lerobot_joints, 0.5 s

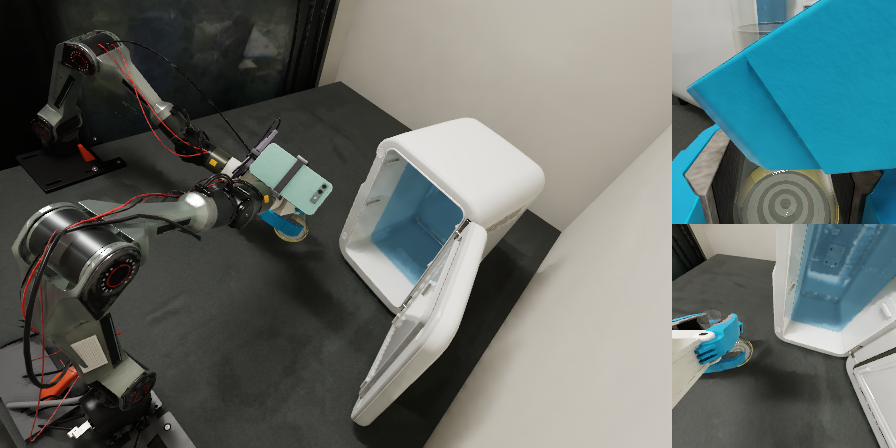R joints 13 84 -50 1 -4 138, 437 -114 181, 75 39 -53, 46 -89 1, 40. L joints 24 114 -72 1 -23 136, 441 -133 122, 65 -72 -25, -75 -67 -1, 69. Camera 13 -653 786, 52 50 -69, 83 -50 27
{"right_j1.pos": 13.3, "right_j2.pos": 84.1, "right_j3.pos": -50.3, "right_j4.pos": 0.7, "right_j5.pos": -4.3, "right_j6.pos": 138.4, "right_grip.pos": 25, "left_j1.pos": 23.5, "left_j2.pos": 113.9, "left_j3.pos": -72.5, "left_j4.pos": 0.7, "left_j5.pos": -22.8, "left_j6.pos": 136.3, "left_grip.pos": 44}

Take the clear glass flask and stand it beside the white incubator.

{"right_j1.pos": 13.3, "right_j2.pos": 84.1, "right_j3.pos": -50.6, "right_j4.pos": 0.8, "right_j5.pos": -4.0, "right_j6.pos": 138.2, "right_grip.pos": 39, "left_j1.pos": 23.2, "left_j2.pos": 113.8, "left_j3.pos": -72.2, "left_j4.pos": 0.0, "left_j5.pos": -23.2, "left_j6.pos": 136.8, "left_grip.pos": 18}
